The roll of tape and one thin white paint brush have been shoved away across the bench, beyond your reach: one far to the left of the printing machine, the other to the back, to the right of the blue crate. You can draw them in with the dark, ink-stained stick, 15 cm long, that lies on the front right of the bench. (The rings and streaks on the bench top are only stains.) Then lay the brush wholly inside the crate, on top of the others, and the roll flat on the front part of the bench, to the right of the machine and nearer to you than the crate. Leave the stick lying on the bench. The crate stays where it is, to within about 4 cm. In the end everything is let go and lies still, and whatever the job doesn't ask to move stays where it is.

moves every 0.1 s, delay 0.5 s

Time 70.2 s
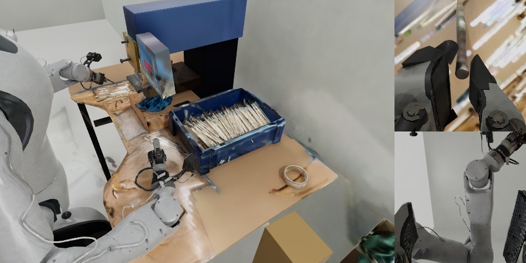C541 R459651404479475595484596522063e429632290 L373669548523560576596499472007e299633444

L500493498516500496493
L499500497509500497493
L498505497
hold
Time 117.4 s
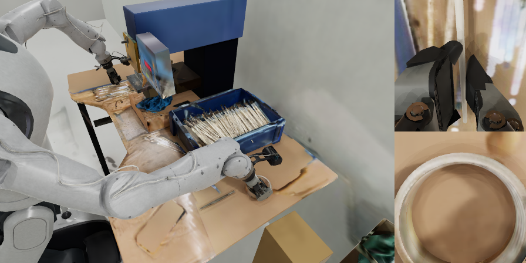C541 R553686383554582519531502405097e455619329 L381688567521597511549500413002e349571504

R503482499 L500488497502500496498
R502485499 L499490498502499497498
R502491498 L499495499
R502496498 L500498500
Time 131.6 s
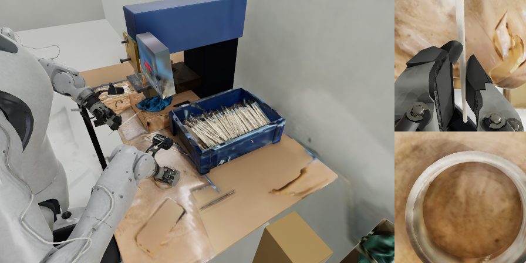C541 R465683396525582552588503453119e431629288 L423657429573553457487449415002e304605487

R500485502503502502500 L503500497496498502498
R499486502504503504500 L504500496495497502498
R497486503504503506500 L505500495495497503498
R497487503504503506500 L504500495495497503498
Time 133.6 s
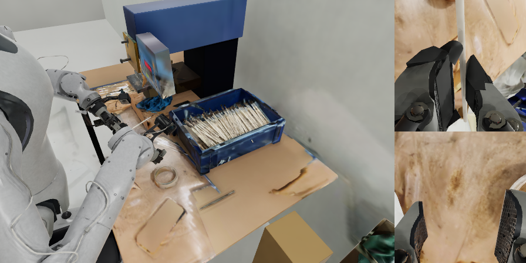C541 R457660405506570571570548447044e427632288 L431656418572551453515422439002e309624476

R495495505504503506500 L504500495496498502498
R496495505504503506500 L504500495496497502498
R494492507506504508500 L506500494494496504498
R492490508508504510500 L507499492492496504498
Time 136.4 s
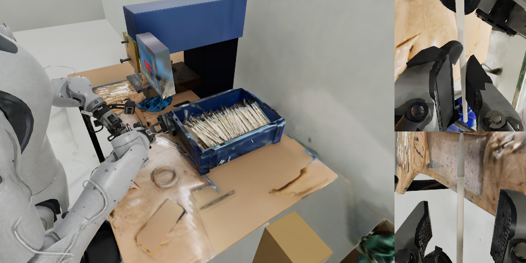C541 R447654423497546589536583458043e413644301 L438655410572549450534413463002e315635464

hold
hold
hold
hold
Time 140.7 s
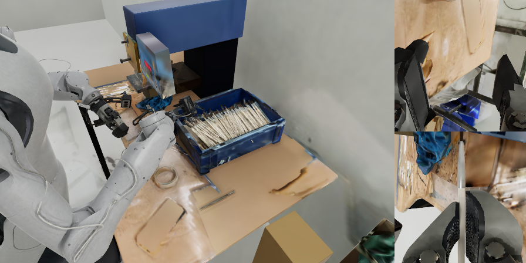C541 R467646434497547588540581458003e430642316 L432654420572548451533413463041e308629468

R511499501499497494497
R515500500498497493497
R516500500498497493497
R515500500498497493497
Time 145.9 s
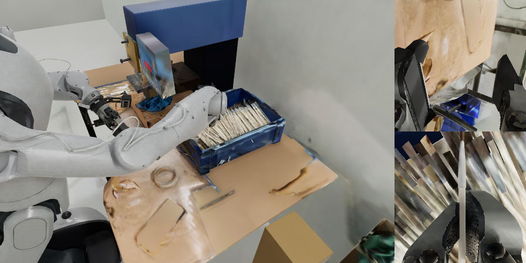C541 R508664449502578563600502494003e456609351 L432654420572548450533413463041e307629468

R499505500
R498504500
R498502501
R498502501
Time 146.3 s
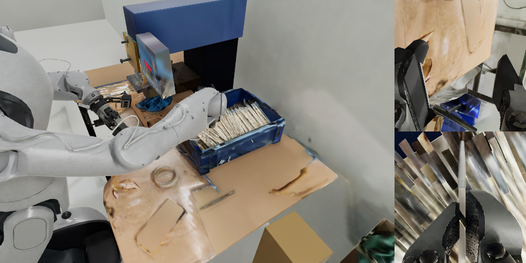C541 R508666449502578562600502494003e455609352 L432654420572548450533413463041e307629468

R498501501
hold
hold
hold
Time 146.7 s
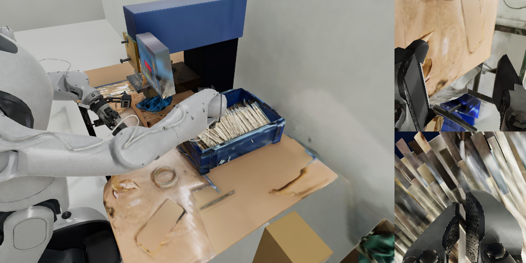C541 R508667449502579562600502493003e455609352 L432654420572548450533413463041e307629468

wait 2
R499501500499499500523
R499501500499499500523
R501499500500500500518
R502498500
R502499499
R502499500
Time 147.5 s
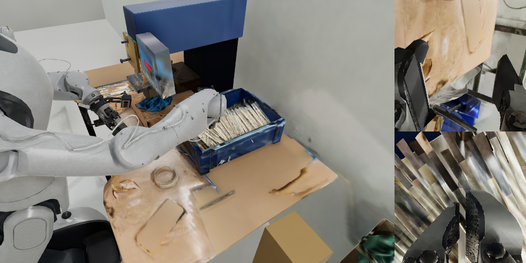C541 R508667449502579562600502494005e455609352 L432654420572548450533413463041e307629468

hold
R501477499503501499500
R501454499507501499500
R504448484509504499500
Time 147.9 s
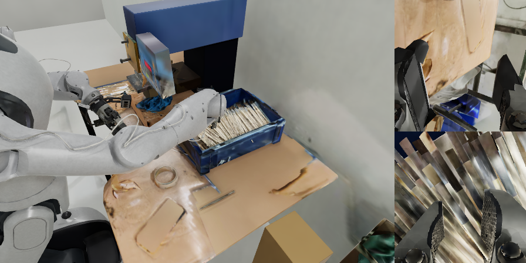C541 R507667449501579561600503495025e455609352 L432654420572548450533413463041e307629468

R506457467508507499500
R505466455508509499500
R505469452508511499500
R504484468504507499500
R502496486
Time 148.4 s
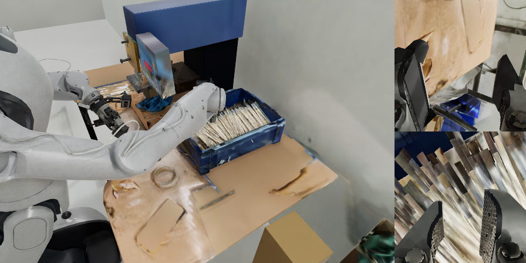C541 R507653449503574567600503492025e456611344 L432654420572548450533413463041e307629468

R501501497
R502500499
R502500498
R502500498
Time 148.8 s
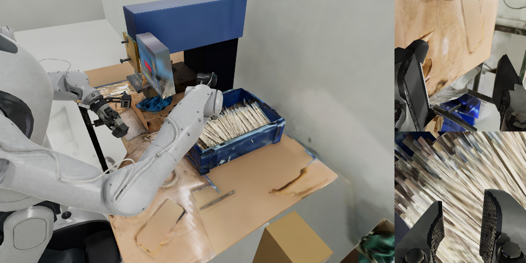C541 R508642435512567573598503482025e457616328 L432654420572548450533413463041e307629468

R502500499
R502500499
R502500499
R502500499
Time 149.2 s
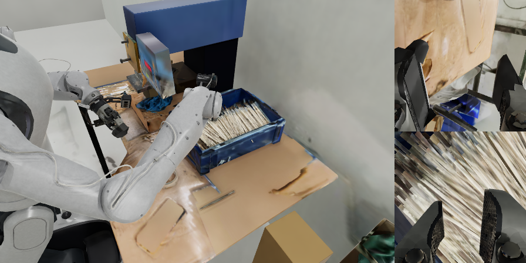C541 R508642433512567573598503481025e457617325 L432654420572548450533413463041e307629468

R502499499
R501499499
hold
hold
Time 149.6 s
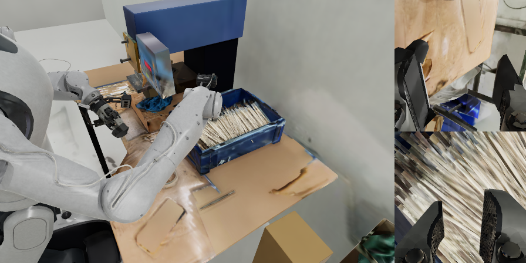C541 R508642433512567573598503481025e457617325 L432654420572548450533413463041e307629468

hold
hold
hold
hold
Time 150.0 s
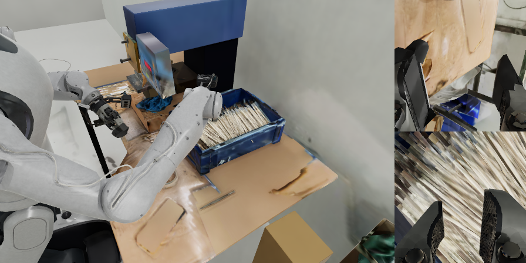C541 R508642433512567573598503481025e457617325 L432654420572548450533413463041e307629468

hold
hold
hold
hold
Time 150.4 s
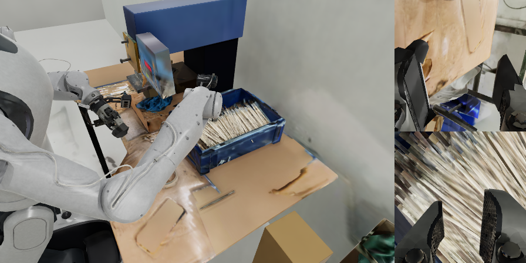C541 R508642433512567573598503481025e457617325 L432654420572548450533413463041e307629468

done
